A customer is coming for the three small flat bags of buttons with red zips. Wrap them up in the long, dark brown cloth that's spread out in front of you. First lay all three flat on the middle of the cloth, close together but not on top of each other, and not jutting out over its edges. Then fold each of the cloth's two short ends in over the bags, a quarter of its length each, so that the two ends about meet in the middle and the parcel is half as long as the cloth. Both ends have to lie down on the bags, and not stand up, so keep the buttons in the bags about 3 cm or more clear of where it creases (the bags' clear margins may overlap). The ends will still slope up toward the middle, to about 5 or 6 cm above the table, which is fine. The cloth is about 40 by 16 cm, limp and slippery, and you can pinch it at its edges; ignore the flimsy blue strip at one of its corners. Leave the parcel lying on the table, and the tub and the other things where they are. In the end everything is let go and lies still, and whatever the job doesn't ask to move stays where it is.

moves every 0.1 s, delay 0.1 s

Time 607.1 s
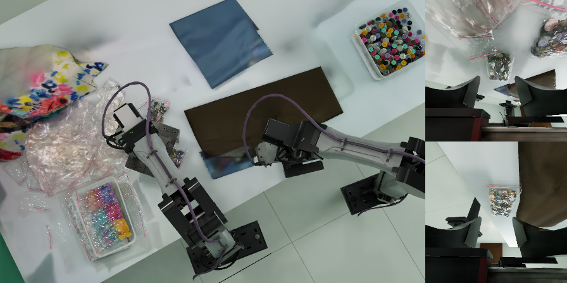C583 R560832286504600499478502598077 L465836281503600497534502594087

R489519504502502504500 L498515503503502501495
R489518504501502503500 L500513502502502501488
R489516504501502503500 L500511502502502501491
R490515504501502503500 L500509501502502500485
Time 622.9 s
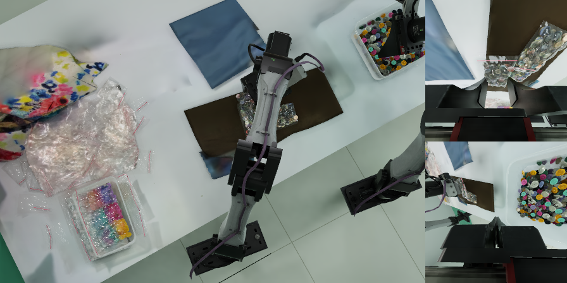C583 R603806346438578508576557530000 L523831322500600501549501413046

R489493495495502507500 L519490497497508500490
R490494496495502506500 L515489498498507500490
R490495496496502506500 L514489497498507500490
R492496497496501505500 L516489498498507500490
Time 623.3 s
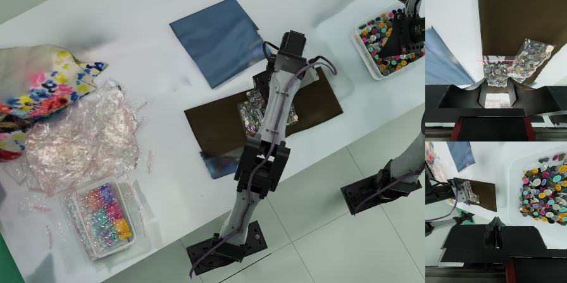C583 R603805346437577508576560527000 L528831323499600500543500410046

R494497498498500503500 L517490497498507500490
R496499499 L515490497498507500490
R498499499 L513490497498506500490
L512490497498506500490
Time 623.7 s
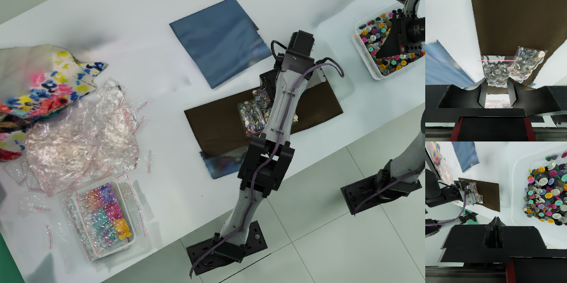C583 R601804345433574506573564525000 L533831324499600500538500408046

L512490497498506500490
L510490496498505500490
L507490496498504500490
L505490496499503500490
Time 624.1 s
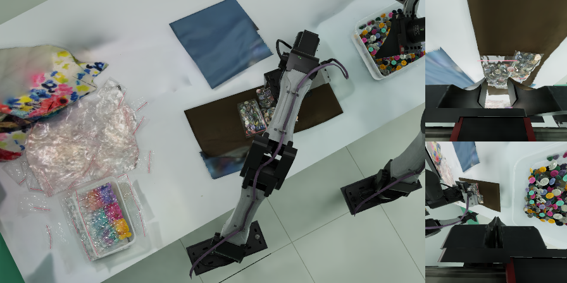C583 R600804345433574506573564525000 L535831324499600500535500406046

L504490496
L504490496
L504490496
L504490497
L503492498
L501495498
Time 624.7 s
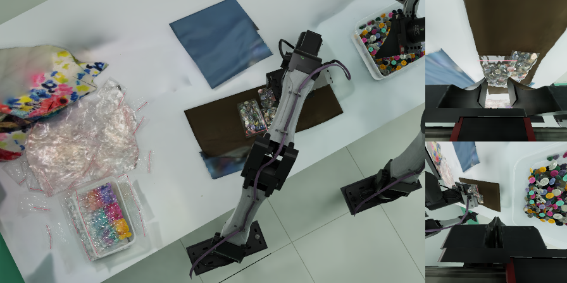C583 R600804345433574506573564525000 L536830324499600499534499406046

L499497499
L500498500
L500498501
L500498501
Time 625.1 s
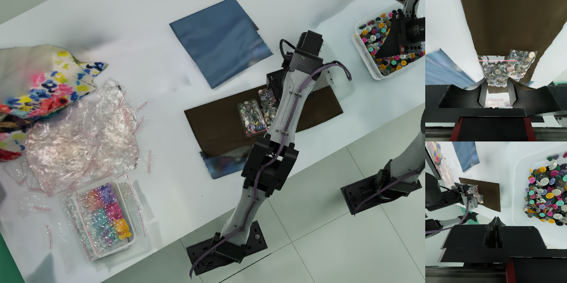C583 R600804345433574506573564525000 L536829323499600498533499405046

L500498501
L500498501
L500498501
L500498501
L500498501
L500498501
L501498501
L498507501
L496515501
L497521500
L499523501
L499518504
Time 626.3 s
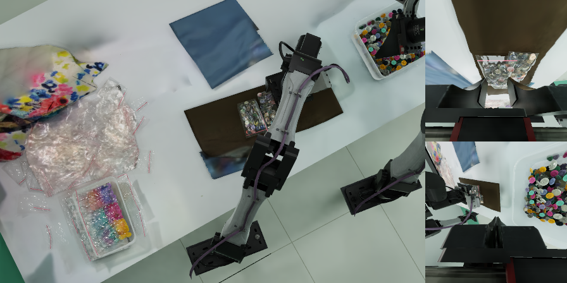C583 R600804345433574506573564525000 L535833321498600496532497405046

L498515506503500498490
L496512504503500498490
L495513504
L495513503
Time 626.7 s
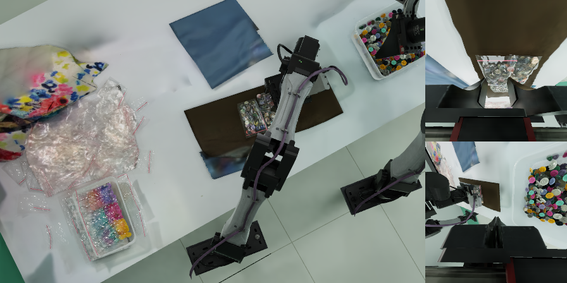C583 R601804345433574506573564525000 L535835321499600497532497405046

L495513503
L495512503501499500514
L496512503501499500508
L496499503501499500507
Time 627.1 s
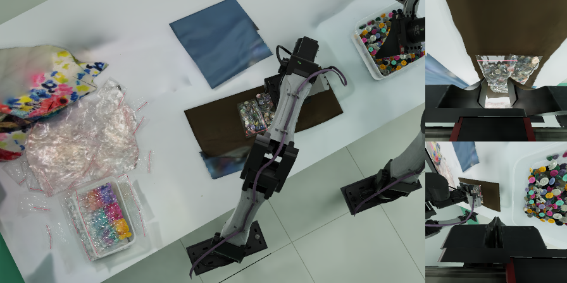C583 R601804345433574506573564525000 L535835321499600498532498405046

L496486501
L501477502501497500500
L505469503502494500500
L510474502504487499500
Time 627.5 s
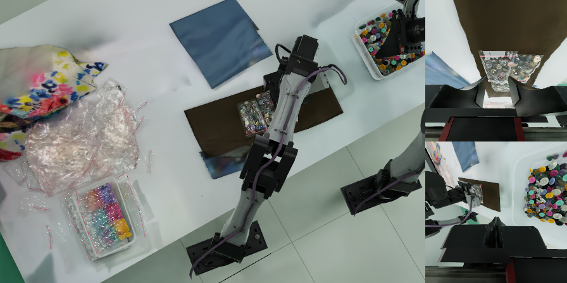C583 R601804345433574506573564525000 L535833323500600500532500405054

L513484497504480499500
L515493494504475499495
L521494496507473499495
L524495500509472498495
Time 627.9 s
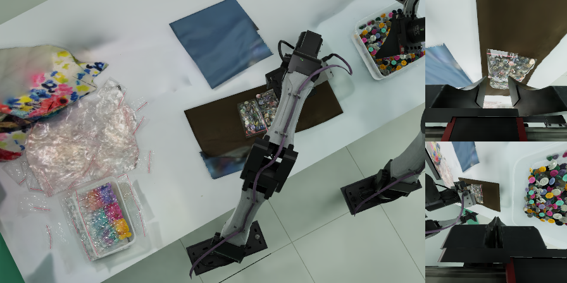C583 R601804345433574506573564525000 L538829323502600503547502412051

L525495504512471498500
L523495507513471498500
L522495509514470499500
L523494510514470499495
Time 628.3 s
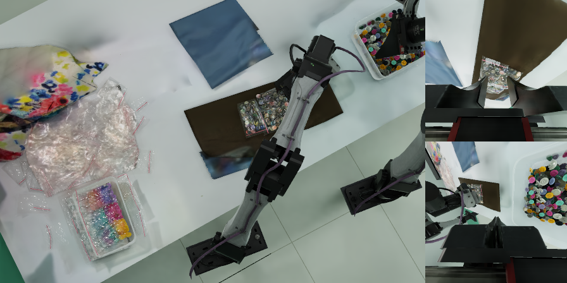C583 R601804345433574506573564525000 L546830322502600509567505426048

L523495510514470499495
L523495510515470498495
L522496511515469498500
L522497511515469498500
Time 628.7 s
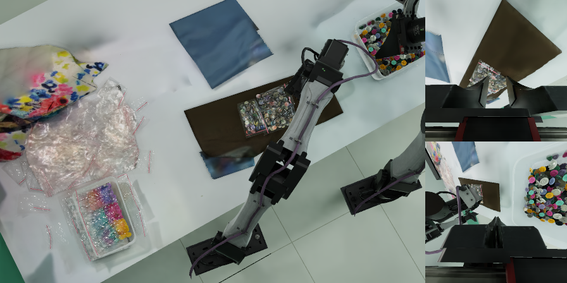C583 R601804345433574506573564525000 L553831322500598517583510445042

L522496512515469498500
L523497513515469498500
L523498513515469498500
L524499515515469498494
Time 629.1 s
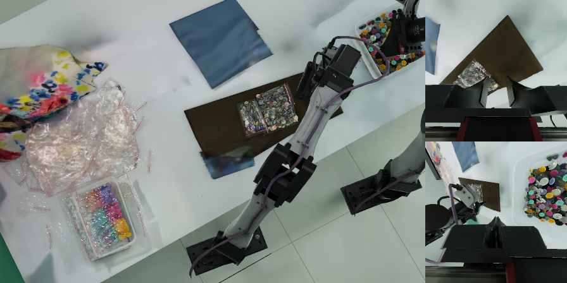C583 R601804345433574506573564525000 L559830322495597525594513469042

L525501517515469498494
L524506516515469499494
L522511513513469500500
L513512510509476501500
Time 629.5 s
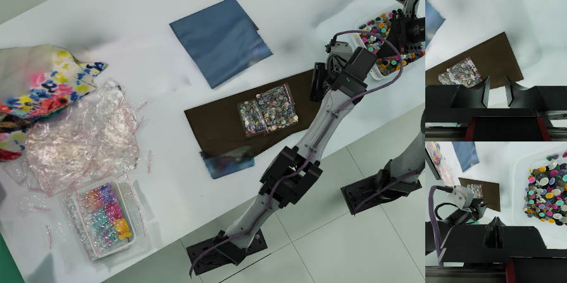C583 R601804345433574506573564525000 L568828324491593535599511496035

L511510509509478501500
L507508507507479502500
L508508507507479503500
L506510504505485504500
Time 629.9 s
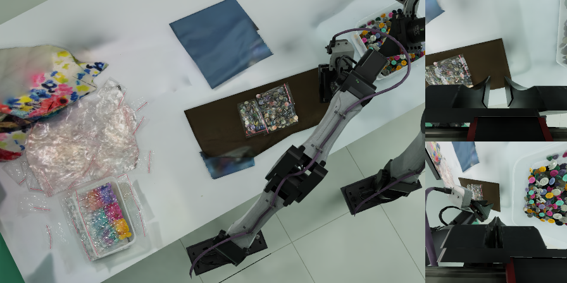C583 R601804345433574506573564525000 L573829326487591540598507516034

L503511501504486504500
L500512500504487505500
L502510503505486504500
L504510503505486504500
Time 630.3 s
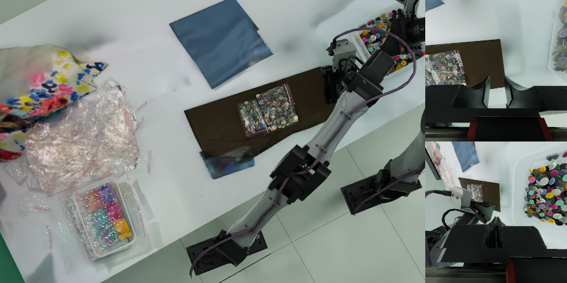C583 R601804345433574506573564525000 L575829326484590540597506526034

L505510502505486504500
L501511501503489505500
L497511500502492505500
L494511500501495506500
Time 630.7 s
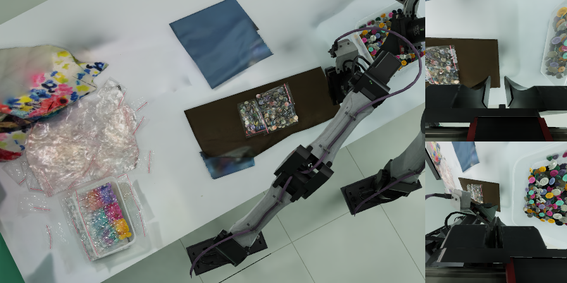C583 R601804345433574506573564525000 L579829327481589542593503536034

L494510501502496506500
L494510502502497506500
L495510502502497505500
L496509501501498505500
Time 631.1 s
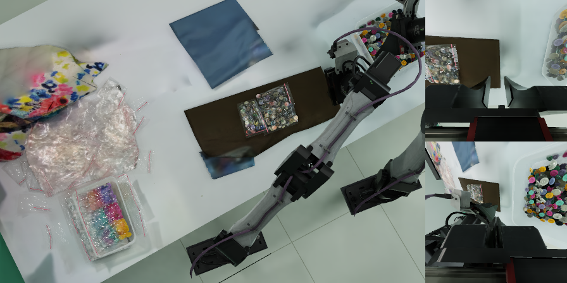C583 R601804345433574506573564525000 L578830327478588542592505538034

L498507500501499503500
L499503500
hold
hold
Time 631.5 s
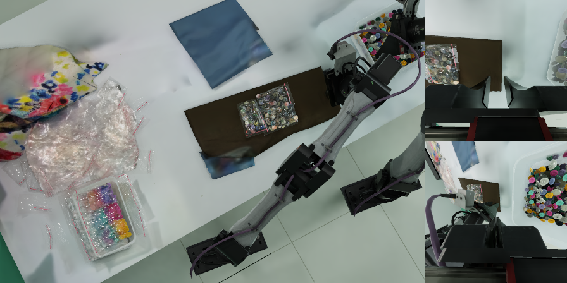C583 R601804345433574506573564525000 L577832327475587542592508539034

hold
hold
hold
L501497501
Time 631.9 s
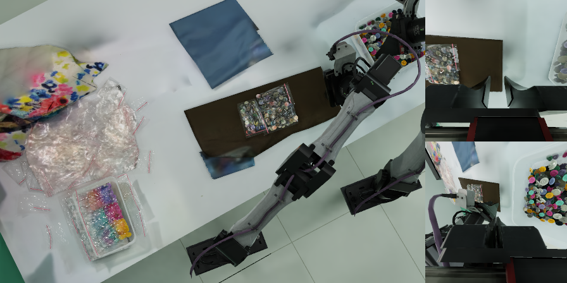C583 R601804345433574506573564525000 L577833327474587542592509539034

L502496502
L502495502
L502494503
L502494502
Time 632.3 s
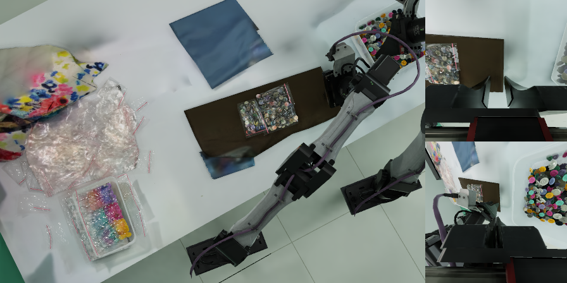C583 R601804345433574506573564525000 L576834326473587541592510539034

L501494502
L501494501
L501494501
L501495501
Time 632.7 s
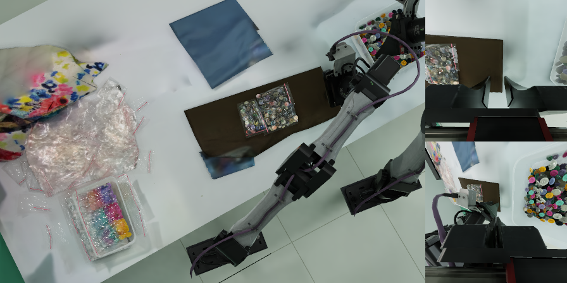C583 R601804345433574506573564525000 L577834327474587542592509539034

L502501503505500501500
L503509506509500503500
L502513506509500503500
L504513506507500502500
L505508507505500501500
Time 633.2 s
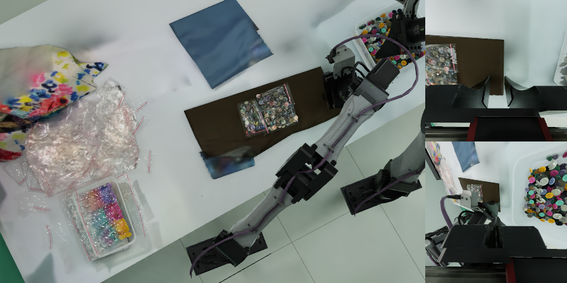C583 R601804345433574506573564525000 L576836326472585544592510539034

L504507507504500500500
L503508504
L501508502
L500507501501500501466
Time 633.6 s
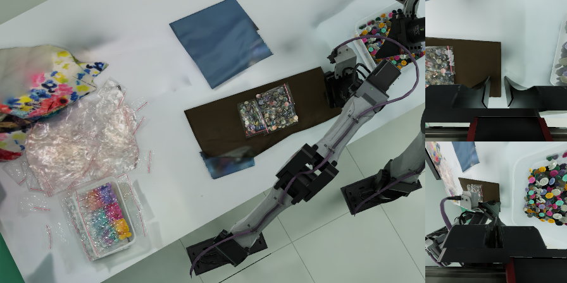C583 R601804345433574506573564525000 L577836328473583548592507539034

L500507501500500501466
L501508500500500501482
L502507500499500501492
L501501499502500493492
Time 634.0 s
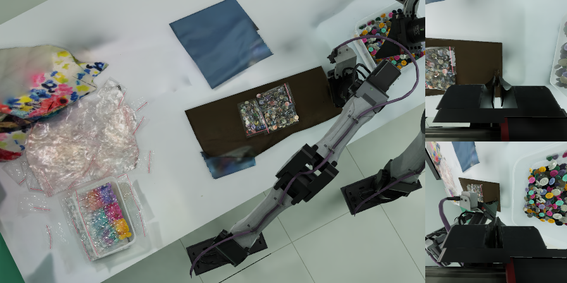C583 R601804345433574506573564525000 L577836328472583549592507540009

L500496499505500485492
L498491499507500478492
L501486500507501473492
L502481505508501470492
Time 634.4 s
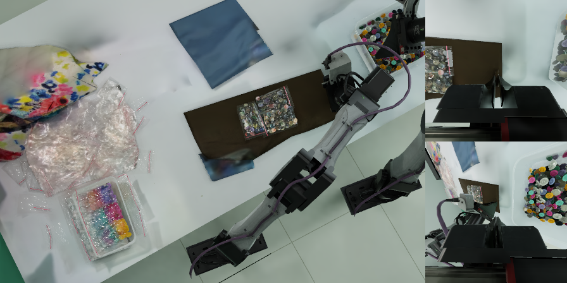C583 R601804345433574506573564525000 L576836326481583553592495539009

L503477507509501469492
L504473508511501468492
L505471508512501467492
R489507497 L504471508512501467492
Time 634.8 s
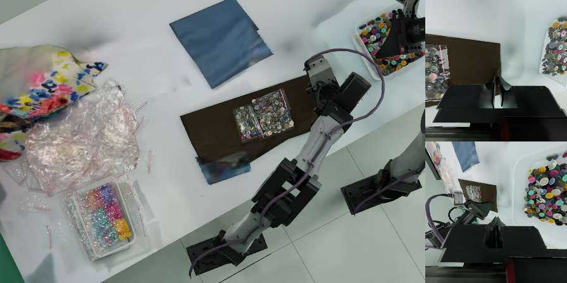C583 R601804345433574506573564525000 L573833324502581558587470539009

R478514494 L504470508512501466492
R468520491 L503470508512501466492
R463522493 L503468508513502466492
R463524497 L503466508513502466492
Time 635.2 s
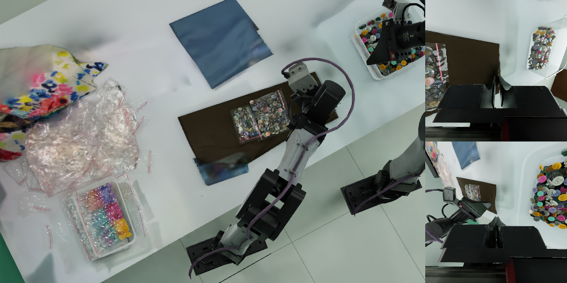C583 R594808341434575504573563526000 L569831323522573565575445537009

R464524499501503501500 L502465508514502465492
R464524500501504501500 L501464507515502465492
R463523500501504501500 L499463506515502465492
R465521500501504501500 L499462505516503465492
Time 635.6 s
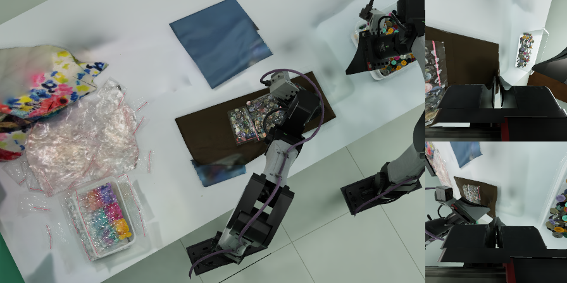C583 R583816337434575503573564526000 L566829322538560571557425533009

R467519501502504501500 L498460505517503465492
R479513505502504500500 L502462506515503473492
R481512505502504500500 L502465505514504475492
R483511505502504500500 L502471505513504477492
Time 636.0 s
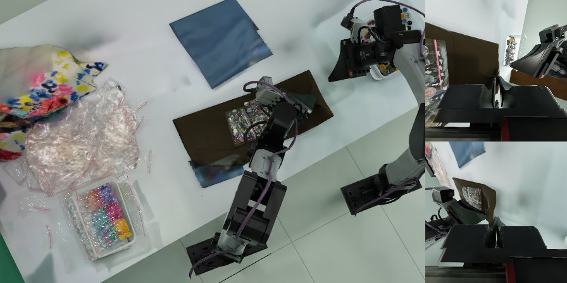C583 R574821334433574502572564526000 L563826322548544576537411528009

R481513500501503500500 L500478502511504477492
R486509501 L502481501509504482492
R488508503 L503481502508504488492
R490507504501503500500 L505482502507505492492
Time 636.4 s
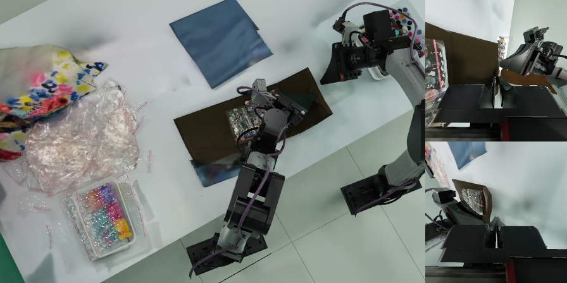C583 R569824333433574503572564526000 L562823323554530579521405522009

R489508501 L504486501506505494492
R489507500 L505489501505504495492
R490507501 L504490501504504495492
R491506502 L504491500503504496492
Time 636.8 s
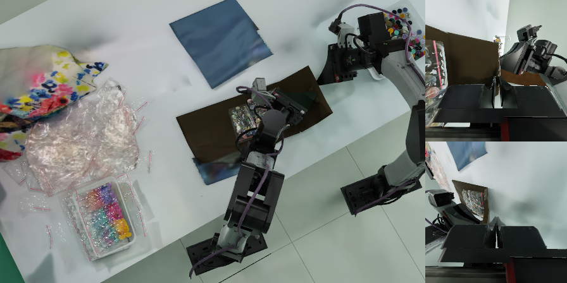C583 R566826333433574504573564525000 L562820323556525579517403518009

R491507501 L503491501503503497492
R493505501 L502493501503502498492
R495504502 L502496502
R496502503 L501497502
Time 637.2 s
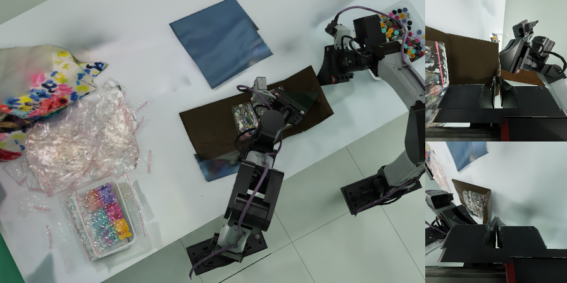C583 R565827332433574505573564525000 L563819323559521578514402516009

R497502503 L500498502
R497502502 L500498502
R497502502 L500498502
R498502501 L500498502
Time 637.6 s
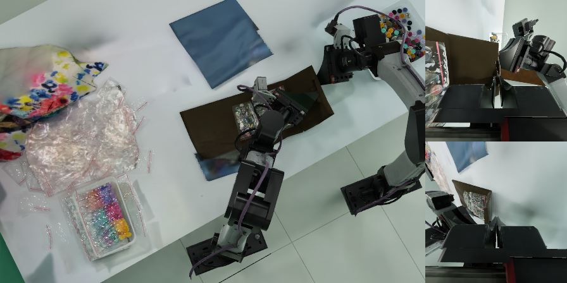C583 R564827333433574506573564525000 L563819322559521578514402516009

R499502501 L499498502
L500498502
L500498502
L500498502
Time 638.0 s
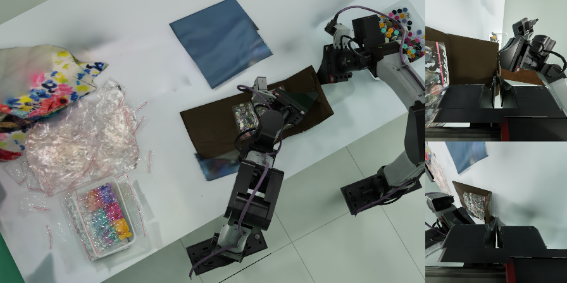C583 R564827333433574506573564524000 L563819323559521578514402515009

L500498502
L499499502
hold
R500501498
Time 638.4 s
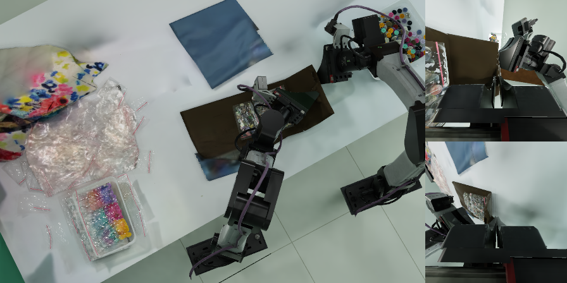C583 R564827334433574507573563525000 L563818323559520578514402515009

R500501498
R500501498
R500501498
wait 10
L500500499499500500522
L499501499499500500522
L489494496499500500518
L479487492
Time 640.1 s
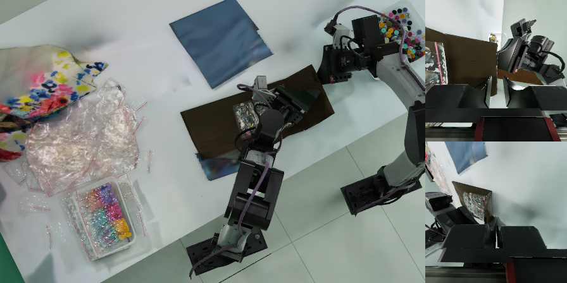C583 R564827333433574506573563524000 L563818323559520578514402515029

R491493497 L470481487499500501500
R482487494500500499500 L468480479498502502500
R473482492502500494500 L469488474494505506500
R470477493505501490500 L471496472491506508500
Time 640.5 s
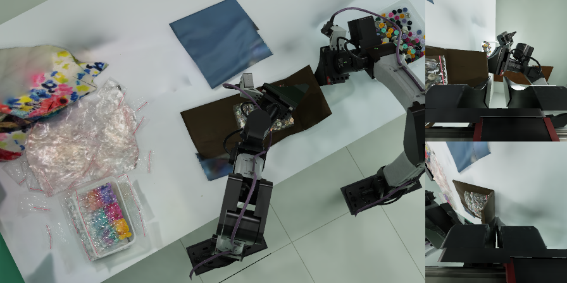C583 R560827331434575504573564525000 L552807325556514582511401509029

R470477497508503486500 L471502470488507510496
R471479501509505485500 L471506469487508511500
R472483502509506484500 L470511469486509511495
R473487502508506485500 L470511470487509510500
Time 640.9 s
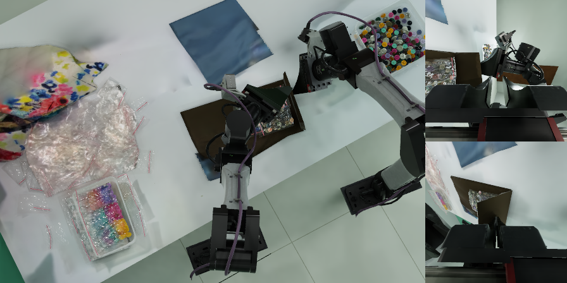C583 R550823326441580504578555530000 L542800321555518582518402510026

R472482502510507487500 L470510472488509510500
R471479502511507489500 L471509472489510509500
R471480500511507490514 L471510472490510509495
R471481500511506492505 L471512471490510508495
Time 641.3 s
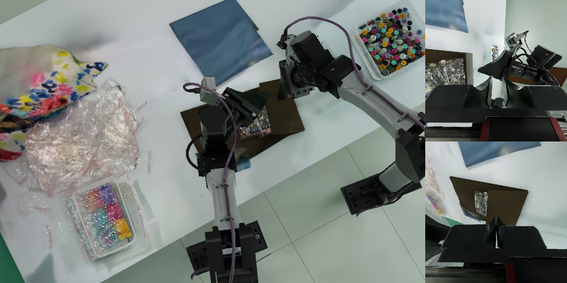C583 R538819321452587510584542535001 L526800317553530579529406517023

R474486500510506492500 L472512470490511507495
R476491500510506493500 L472511469491511507500
R478496500509507493507 L473509469491511506500
R478500499509506493507 L474511469491511506500
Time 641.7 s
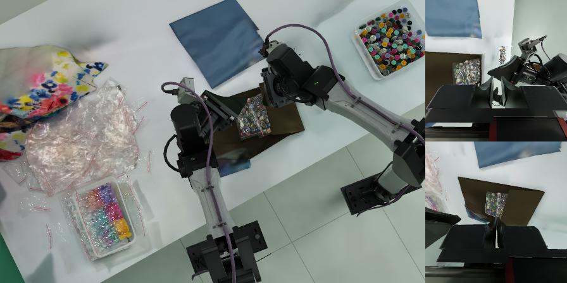C583 R528815317456588517585536539001 L512800314551538577538410519018

R477500500509506493507 L475513469490511505495
R476499500510506494500 L475516470489511503495
R475498500510506495500 L476517469488510502495
R476498499510506495500 L477515469488510501500
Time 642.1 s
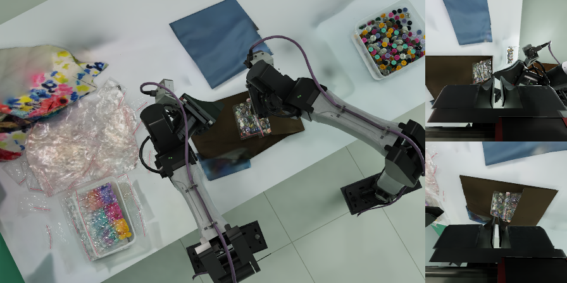C583 R520816311460589521587529540007 L497800311548546575549415520013

R475497500510506495505 L479512468489510501500
R475497500510505495505 L480511469490510501500
R475498500510505495505 L480510469490510500500
R476499499511505494500 L481510469490509499500
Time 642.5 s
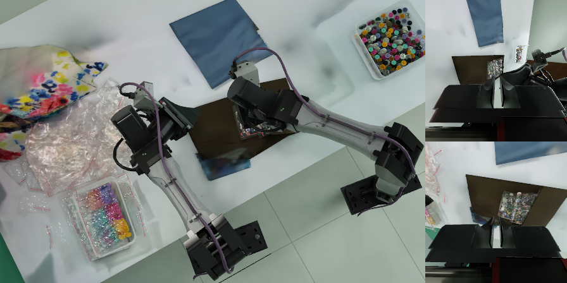C583 R512816307464589526588523542011 L483802307545554571558422523012

R476501499511506494500 L480509470490509499500
R476502499511505494500 L481508470490508499500
R476504500511505494505 L480508471489508499495
R477506501511505494505 L480509471489507499495
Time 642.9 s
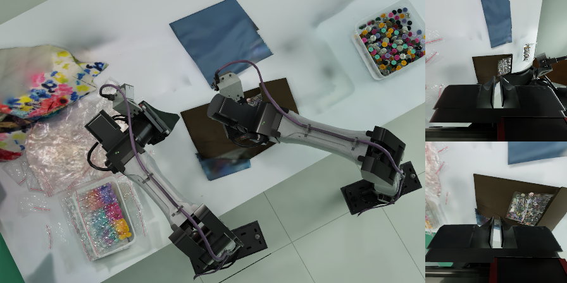C583 R504816302467589532588516544014 L469802304543559568565427522010

R477507502511505495506 L480509470488507499500
R478509502512505495500 L481509470488506498500
R478510503512505495505 L482509471488506498495
R477511503512505494500 L482508471489506498495
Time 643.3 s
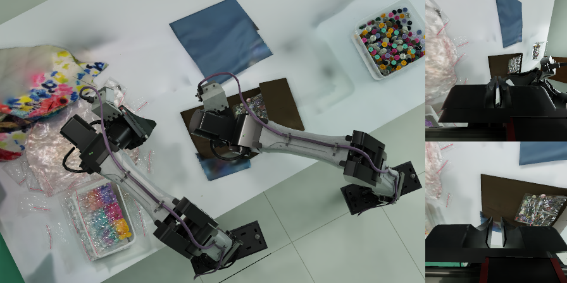C583 R496820298471588537588510546020 L455803300539566565572435523002

R477513504512505494500 L496508475490506495500
R479515504512505494500 L510507479491505492500
R483515505511504494505 L521506482491504489500
R487513506511504495505 L522504485492503489500
